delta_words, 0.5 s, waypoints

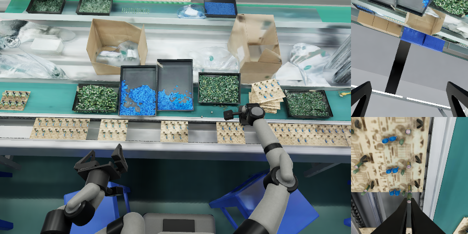R 363 1042 517, 11 99 0, 2 0 100, 5. L -203 683 240, -1 37 93, -95 30 -13, 90. Camera 1064, 1 88 47, 100 -2 0

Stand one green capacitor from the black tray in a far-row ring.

R right 1 down 9 near 1 tipaway 0 close 5 L close 1
